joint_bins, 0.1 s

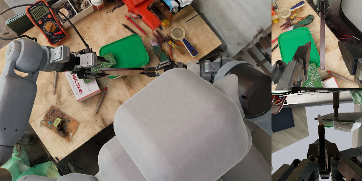R joints -106 70 37 98 -157 -32 58, 238 -114 171, 59 81 -1, -80 59 4, 9. L joints 14 -49 32 -100 -15 13 80, 308 -18 252, -40 -58 -71, -82 57 -1, 43. Camera 52 57 1368, 12 -9 -99, -61 -79 0

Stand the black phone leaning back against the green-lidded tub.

128 128 128 129 127 128 127 0 129 127 129 128 129 128 126 108
